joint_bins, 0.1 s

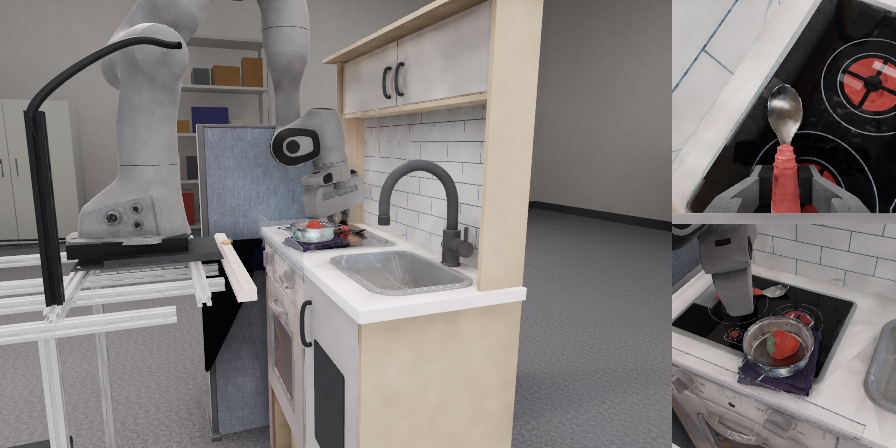R joints 20 33 -2 -146 30 187 92, 432 79 15, 14 -3 -99, -84 -53 -10, 19. Camera 31 -973 215, 34 92 -17, 94 -35 0

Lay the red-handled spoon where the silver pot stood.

132 120 123 124 127 123 127 0
